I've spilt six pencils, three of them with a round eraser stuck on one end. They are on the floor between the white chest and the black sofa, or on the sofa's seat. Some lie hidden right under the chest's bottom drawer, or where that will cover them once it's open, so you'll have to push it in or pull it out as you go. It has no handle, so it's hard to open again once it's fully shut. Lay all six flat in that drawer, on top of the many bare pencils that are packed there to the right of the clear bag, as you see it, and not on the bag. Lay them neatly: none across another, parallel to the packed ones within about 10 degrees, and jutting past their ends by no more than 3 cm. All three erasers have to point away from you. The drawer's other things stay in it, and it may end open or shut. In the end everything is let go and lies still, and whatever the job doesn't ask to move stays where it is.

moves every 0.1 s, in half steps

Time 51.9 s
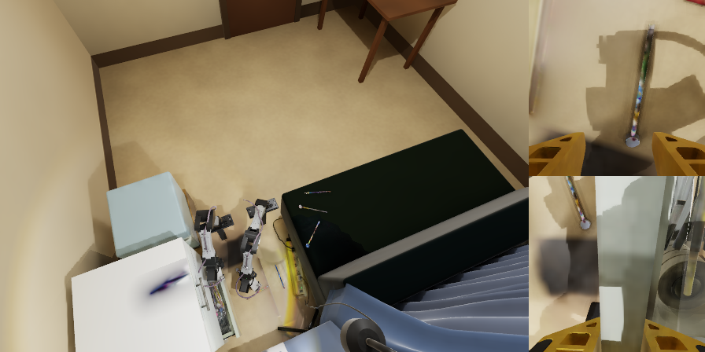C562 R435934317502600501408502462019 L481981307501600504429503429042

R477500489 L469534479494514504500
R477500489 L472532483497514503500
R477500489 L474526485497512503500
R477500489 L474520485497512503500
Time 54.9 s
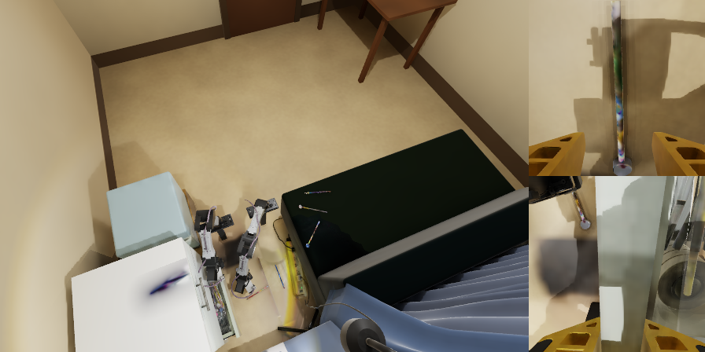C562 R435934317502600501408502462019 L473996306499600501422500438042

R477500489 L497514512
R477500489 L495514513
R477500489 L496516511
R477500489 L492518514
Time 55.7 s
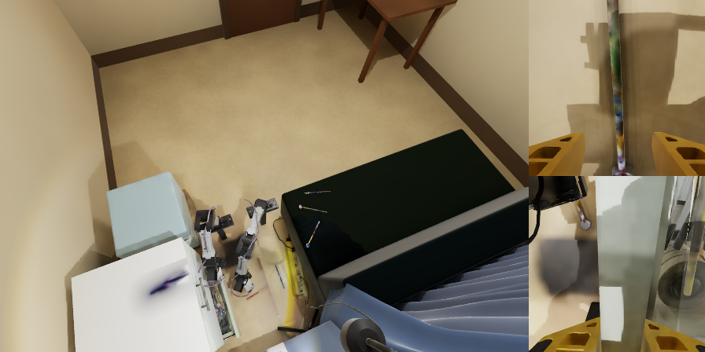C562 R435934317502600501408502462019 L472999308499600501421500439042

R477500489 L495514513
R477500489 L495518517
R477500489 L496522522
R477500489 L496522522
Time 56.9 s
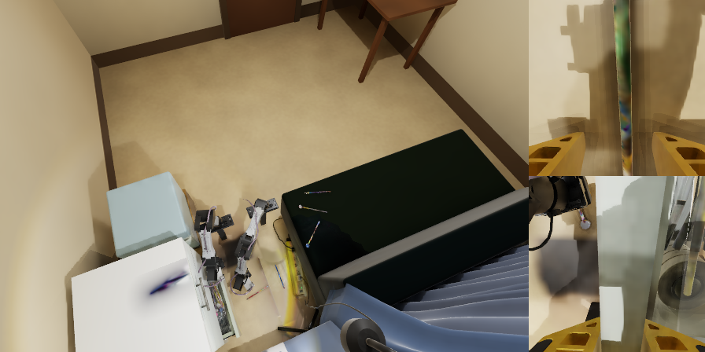C562 R435934317502600502408502462019 L470999312500600502421501439042

R477500489 L498516495
R477500489 L497516497
R477500489 L497516497
R477500489 L500500500500500500500
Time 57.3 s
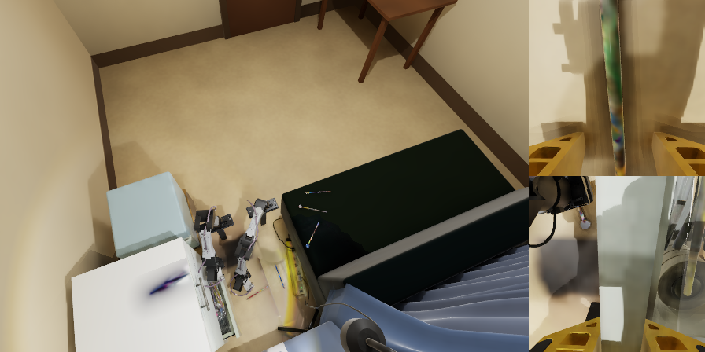C562 R435934317502600502408502462019 L470999310499600501421500439042

R477500489 L500500500
R477500489
R477500489
R477500489 L501500503500500500460
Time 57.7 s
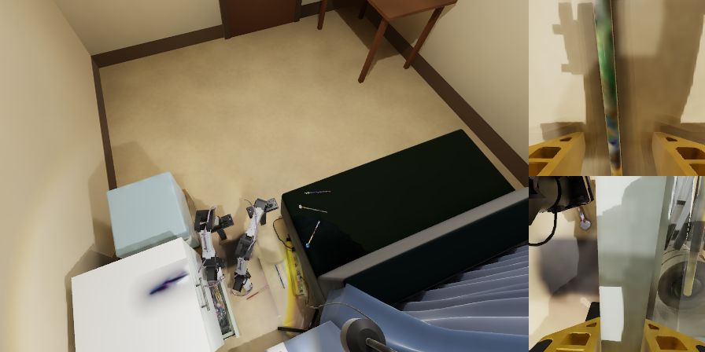C562 R435934317502600502408502462019 L470999309499600501421500439030

R477500489 L501500503500500500460
R477500489 L502500505500500500483
R477500489 L502502505
R477500489 L502502505
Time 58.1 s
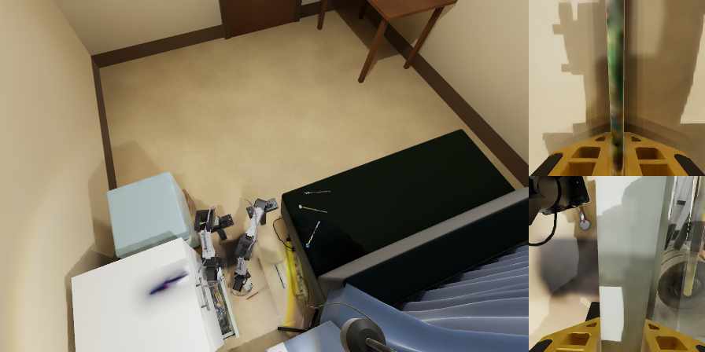C562 R435934317502600502408502462019 L470999310499600501421500439004

R477500489 L502500505
R477500489 L502500505
R477500489 L502500505
R477500489 L502500505
R477500489 L502500505
R477500489 L502500505
R477500489 L502500505
R477500489 L502500505
R477500489 L502500505
R477500489 L507472505503496499497
R477500489 L511442504
R477500489 L524400499499486497497
R477500489 L529362475492480499497
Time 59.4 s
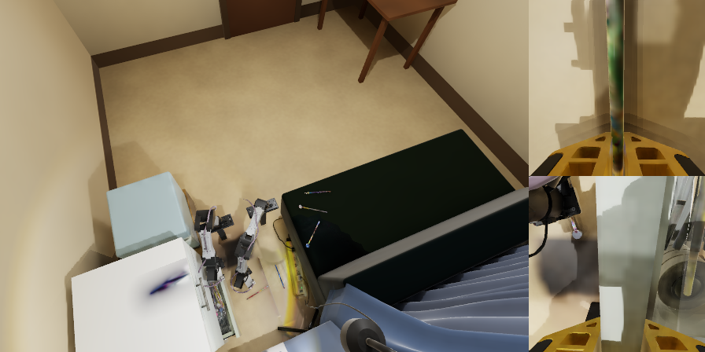C562 R435934317502600502408502462019 L472999317501600507421505439004

R477500489 L540334449487470499497
R477500489 L532370442485474500497
R477500489 L542382454486470497497
R477500489 L555386481493466495497
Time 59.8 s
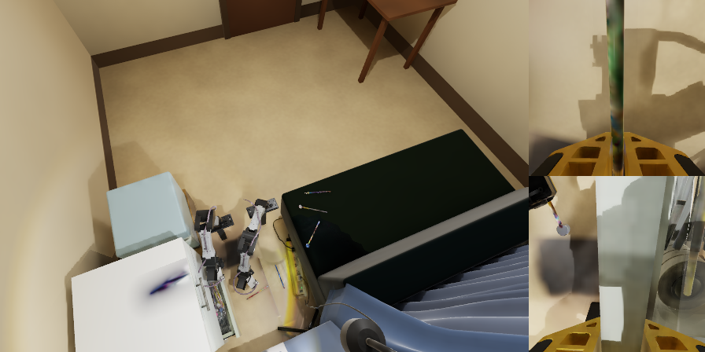C562 R435934317502600502408502462019 L476988311500600502427501431004

R477500489 L569368489496458494497
R477500489 L577352468490454494497
R477500489 L578344460486454492497
R477500489 L577350468487454490497
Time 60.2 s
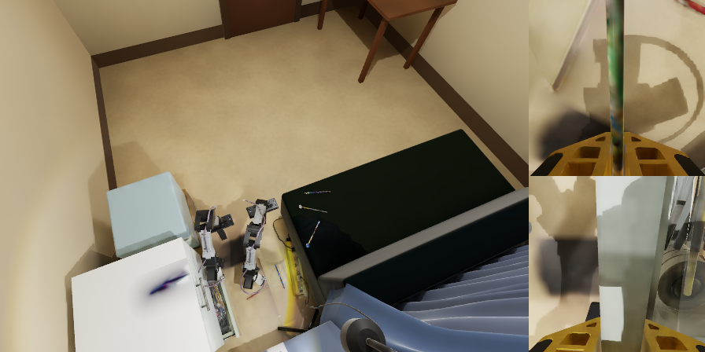C562 R435934317502600502408502462019 L488967313502600506444506417004

R477500489 L579356480490454492497
R477500489 L583362486490452492497
R477500489 L585362486490452492497
R477500489 L586358485489452489497
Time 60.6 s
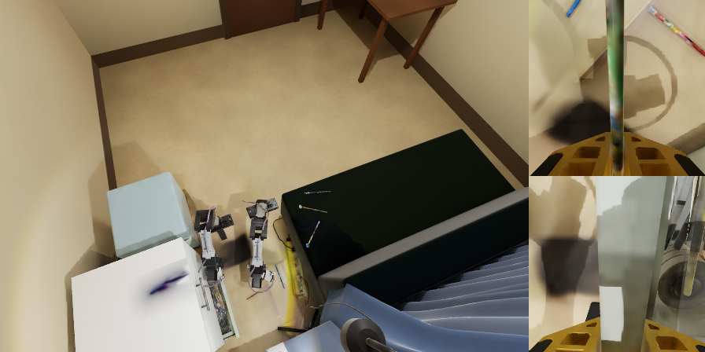C562 R435934317502600502408502462019 L499951314503600509461509408004

R477500489 L585356480487452490497
R477500489 L588352473483450489497
R477500489 L592348474483450489497
R477500489 L596350480483450489497
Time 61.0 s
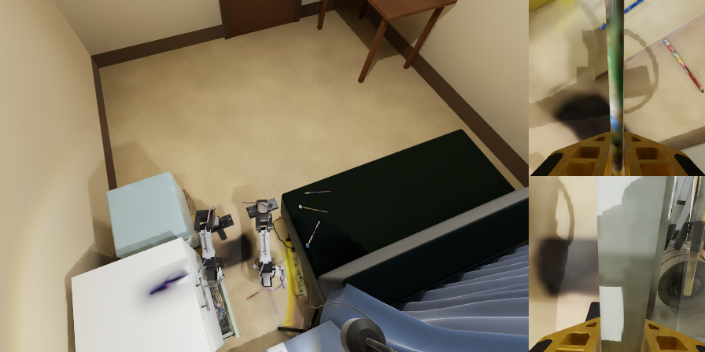C562 R435934317502600502408502462019 L513931316503599513486513402004

R477500489 L596354486481450488497
R477500489 L600360497481448488497
R477500489 L603360502481448488497
R477500489 L608366510481448488497
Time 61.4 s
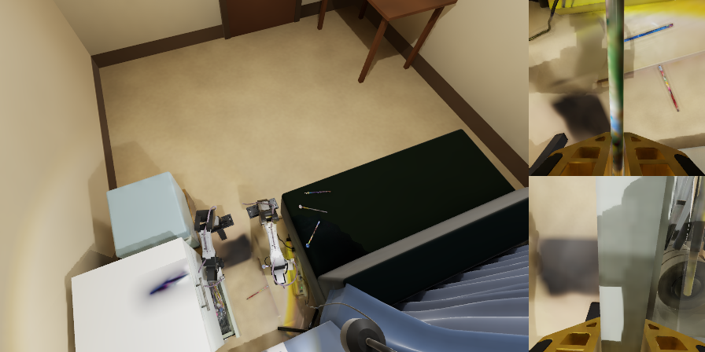C562 R435934317502600502408502462019 L527914318503599513510512401004

R477500489 L609370518482448486497
R477500489 L611378529482446486497
R477500489 L615384535482446486497
R477500489 L606402538484452487497
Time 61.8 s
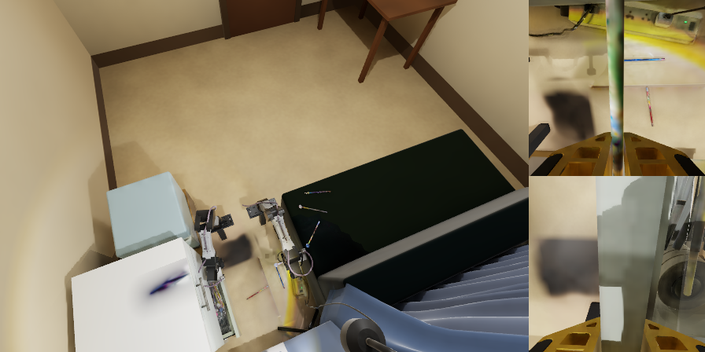C562 R435934317502600502408502462019 L544900323502599511536509407004

R477500489 L597418536484458487497
R477500489 L586428538485462488497
R477500489 L559440525487474490497
R477500489 L560446528487474490497
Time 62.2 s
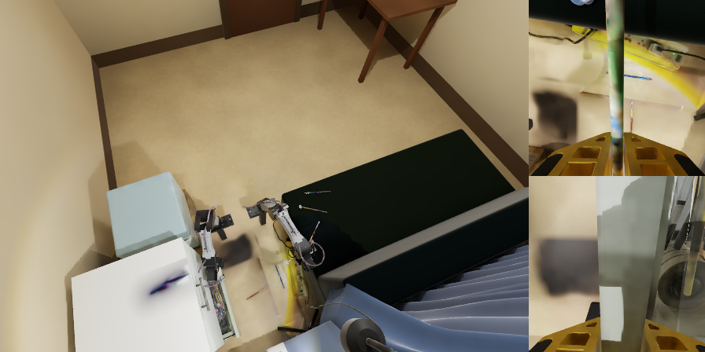C562 R435934317502600502408502462019 L556895328502600508550506414004

R477500489 L564450534488472491497
R477500489 L577450544488466491497
R477500489 L560454533488474491497
R477500489 L558464534490474494497
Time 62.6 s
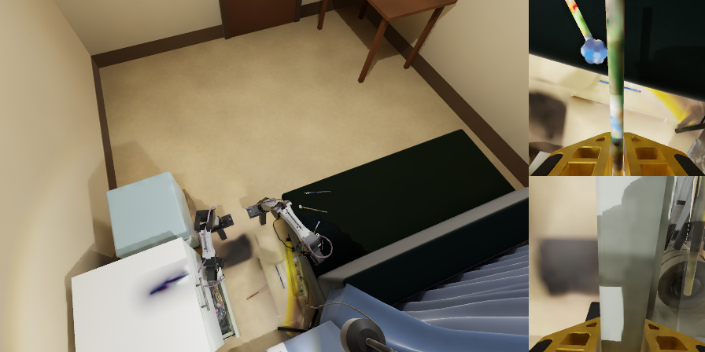C562 R435934317502600502408502462019 L566892334503600506562503421004

R477500489 L560472539490474494497
R477500489 L572474546488468493497
R477500489 L556476537491474494497
R477500489 L554480537490476494497
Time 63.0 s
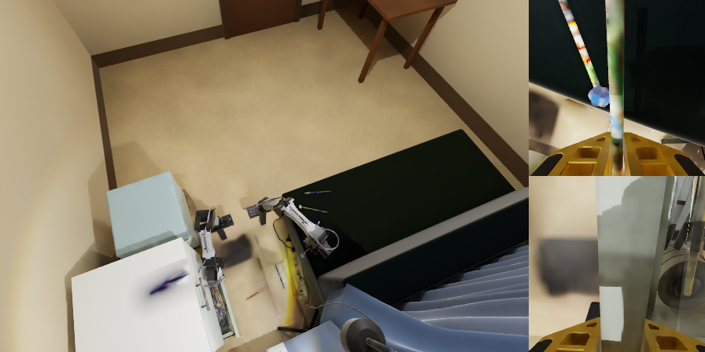C562 R435934317502600502408502462019 L575892341502600505570502429004

R477500489 L559486536488474493497
R477500489 L570490547488470493497
R477500489 L552490542493476495497
R477500489 L546502542494478498497
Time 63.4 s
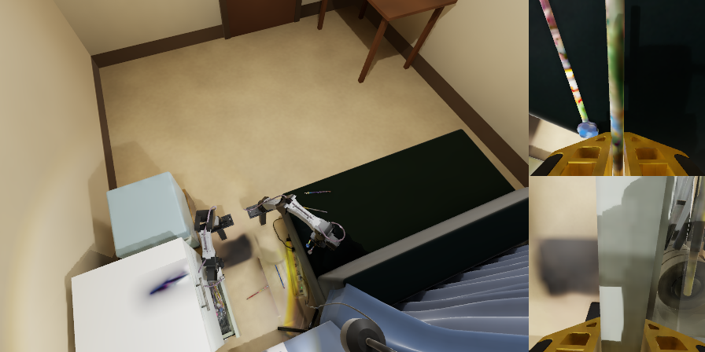C562 R435934317502600502408502462019 L585892348504600501579498438004

R477500489 L550514543493476497497
R477500489 L552522549493474497497
R477500489 L540516546496478499497
R477500489 L526516532496484499497
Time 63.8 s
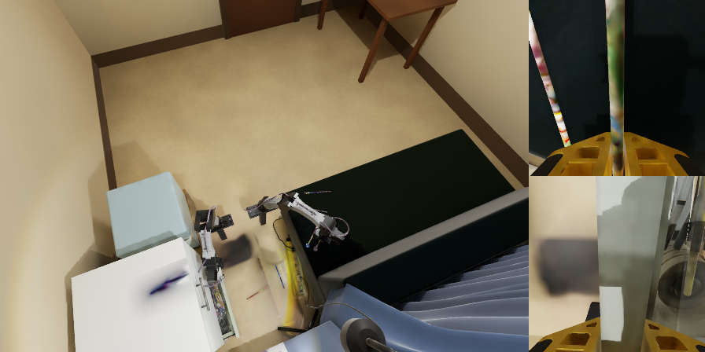C562 R435934317502600502408502462019 L592896354504600499584496446004

R477500489 L519520518496488499497
R477500489 L512524518496488499497
R477500489 L513518520496488499497
R477500489 L510510519497488497497
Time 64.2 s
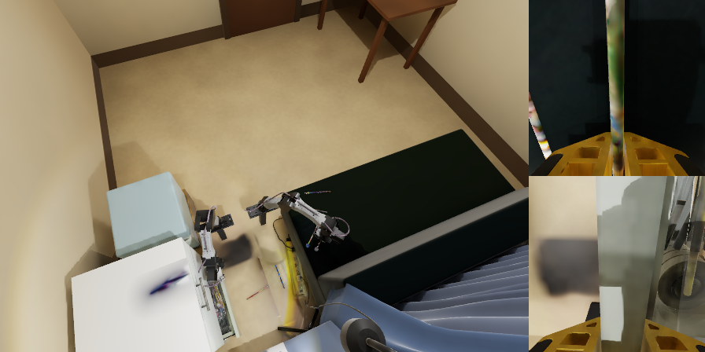C562 R435934317502600502408502462019 L594903356504600499585496448004

R477500489 L511502515497490497497
R477500489 L509498514497490497497
R477500489 L511496515496490494497
R477500489 L511498515495490496497
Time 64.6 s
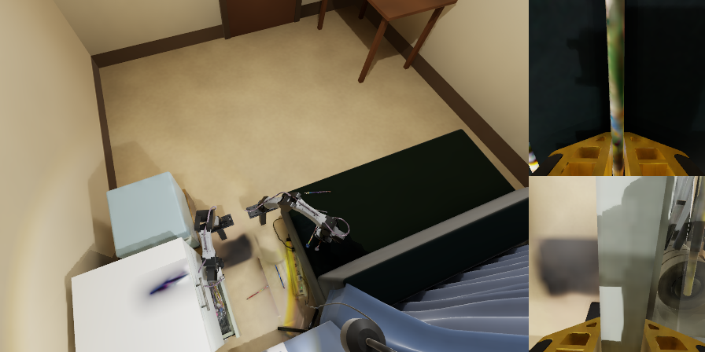C562 R435934317502600502408502462019 L595906357504600498586496449004

R477500489 L509494516497490497497
R477500489 L508486512496492494497
R477500489 L507484509496492494497
R477500489 L505482509498492495497
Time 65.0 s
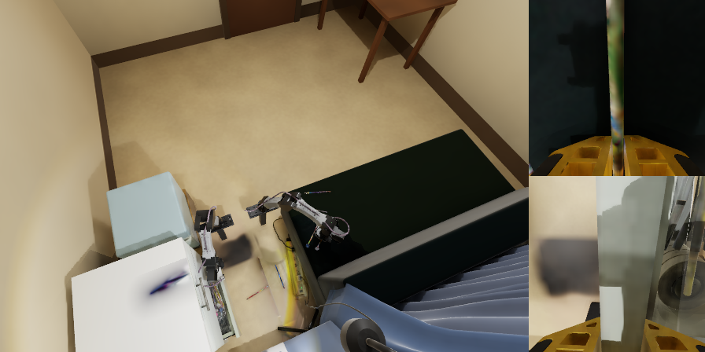C562 R435934317502600502408502462019 L595907357504600498587496450004

R477500489 L505482509497492497497
R477500489 L505482509497492497497
R477500489 L505482509498492495497
R477500489 L505482509498494495497
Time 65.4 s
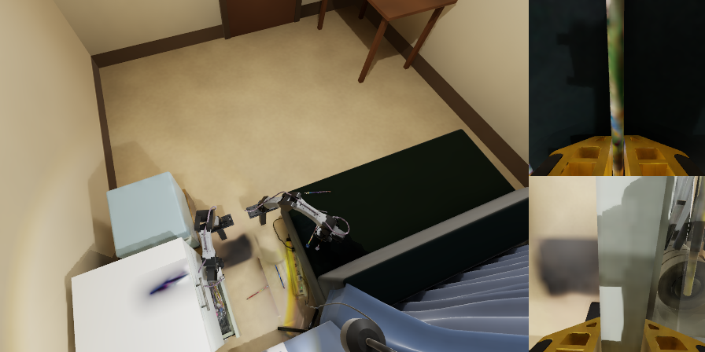C562 R435934317502600502408502462019 L595907358504600498587496452004

R477500489 L504482506498496495497
R477500489 L505484504
R477500489 L504488501
R477500489 L502494501
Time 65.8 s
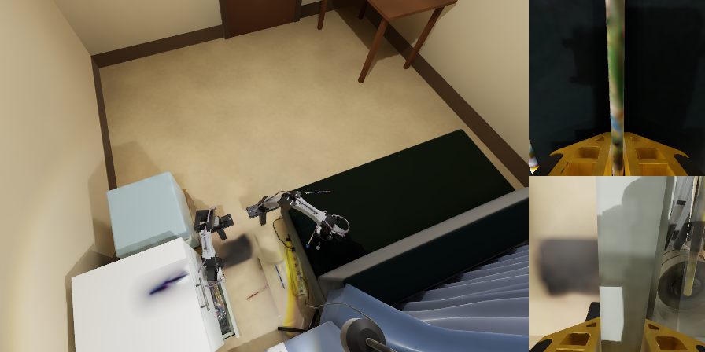C562 R435934317502600502408502462019 L596905358506600497588493453004

R477500489
R477500489
R477500489
R477500489
R477500489 L500500500500500500525
R477500489 L500500500502500501525
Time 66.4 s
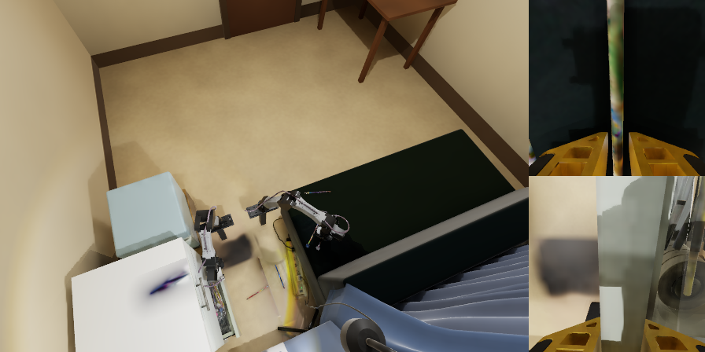C562 R435934317502600502408502462019 L596905358506600497588493453020

R477500489 L500500500502500501516
R477500489
R477500489
R477500489
R477500489 L501484498497500497500
R477500489 L503468497495500491500
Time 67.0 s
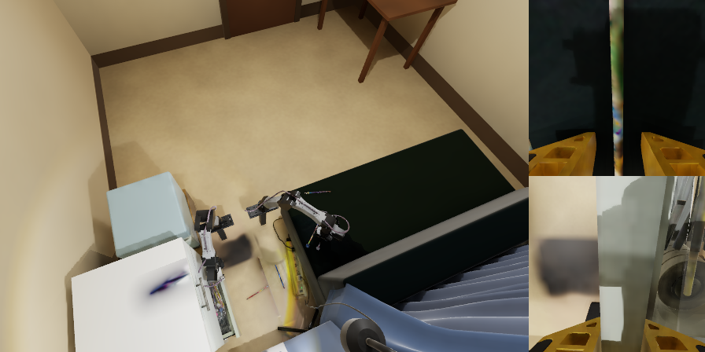C562 R435934317502600502408502462019 L596905359506600497588493453028

R477500489 L501444496493500486500
R477500489 L499426497490500483500
R477500489 L510416508492512488500
R477500489 L519416518497524497500
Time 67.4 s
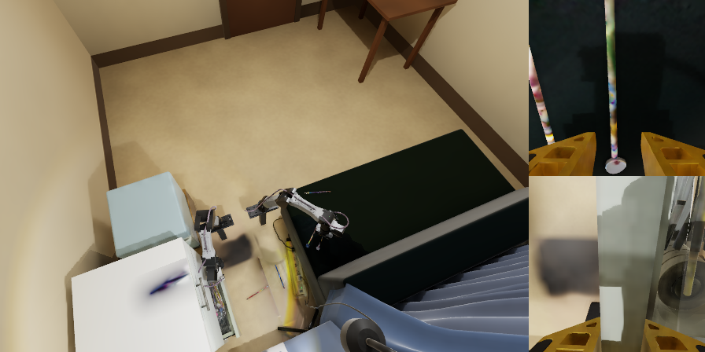C562 R435934317502600502408502462019 L596893360512599493587486453028

R477500489 L537442526499538502500
R477500489 L550478526500550504500
R477500489 L545524528504558510500
R477500489 L538538530506562513500
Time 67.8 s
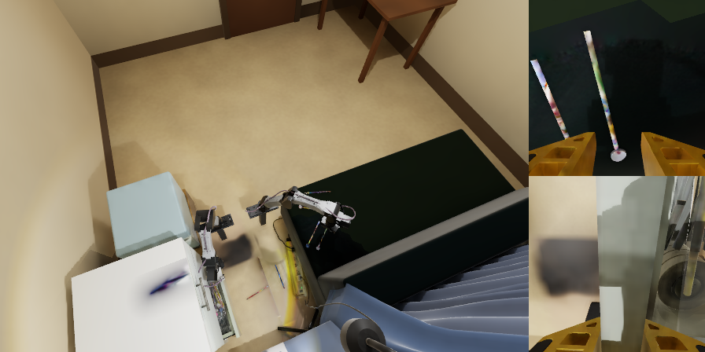C562 R435934317502600502408502462019 L603885367511599493577487437028

R477500489 L528534533503564510507
R477500489 L525528536500566506507
R477500489 L514526540500566506506
R477500489 L509528542500566506500
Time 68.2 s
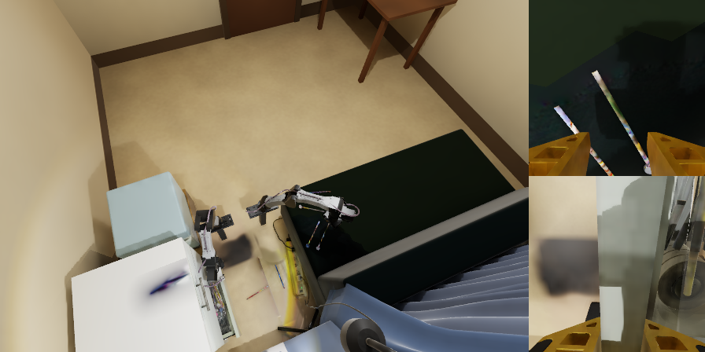C562 R435934317502600502408502462019 L607886375508599492557489419036

R477500489 L502526544502566507500
R477500489 L489526549503566510500
R477500489 L477518551505566509506
R477500489 L470504553504566506506
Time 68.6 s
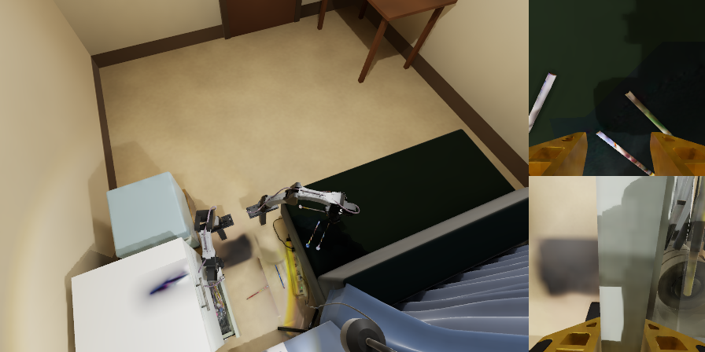C562 R435934317502600502408502462019 L606890385502600494533494406041

R477500489 L462484554504564501500
R477500489 L458472557505564498500
R477500489 L455470553505560498500
R477500489 L459476548506554500500
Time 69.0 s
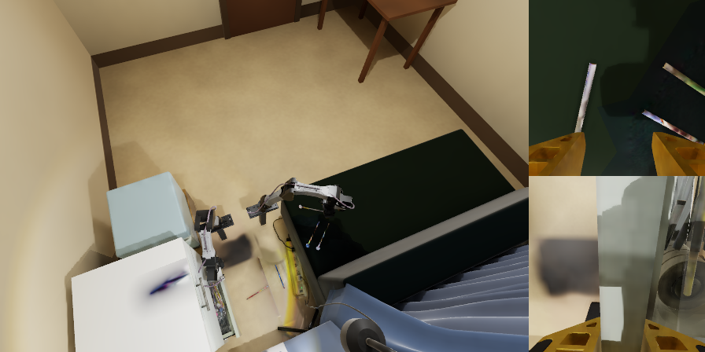C562 R435934317502600502408502462019 L601886393501600496510496401042

R477500489 L464484542506548502500
R477500489 L476494527506536502500
R477500489 L479508520505528504500
R477500489 L481518514502522505500
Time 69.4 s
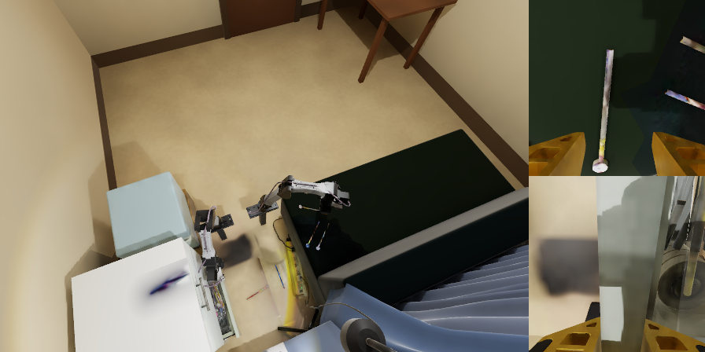C562 R435934317502600502408502462019 L597884398500600499491499400042

R477500489 L481522514502520505500
R477500489 L490518513501516503500
R477500489 L491514512502516501500
R477500489 L492514510500514500500
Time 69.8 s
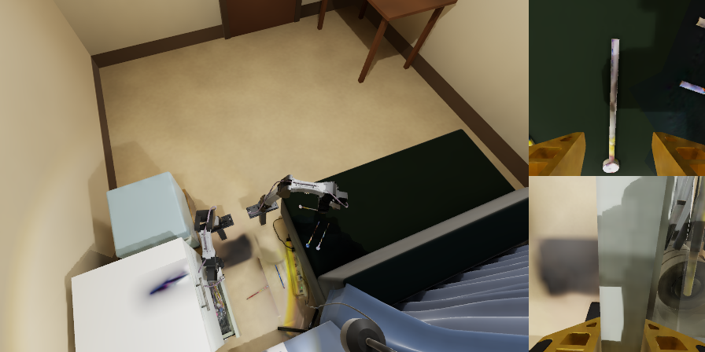C562 R435934317502600502408502462019 L595887400498600500485500401042

R477500489 L490514509500514500500
R477500489 L492512510500512500500
R477500489 L495508507500510500500
R477500489 L497506503500508500500
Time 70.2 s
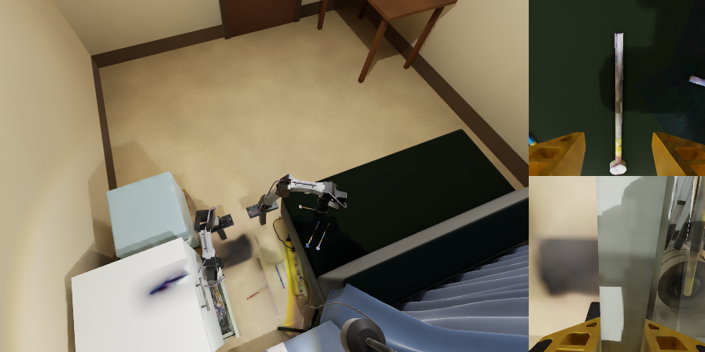C562 R435934317502600502408502462019 L594889402498600501482501402042

R477500489 L497504501498506499500
R477500489
R477500489
R477500489
